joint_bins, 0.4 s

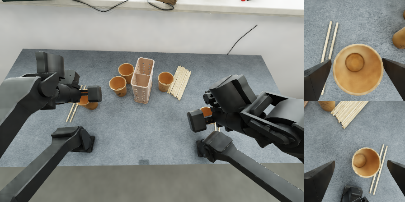R joints 39 35 44 -80 17 19, 117 -219 153, 43 -2 -90, 27 -95 15, 86. L joints 7 47 31 -51 0 0, 185 273 83, 39 4 -92, 12 -99 0, 86. Camera -27 -2 546, 41 -3 -91, 4 -100 5

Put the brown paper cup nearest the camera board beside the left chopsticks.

128 128 128 128 128 128 255 128 128 143 112 128 128 255
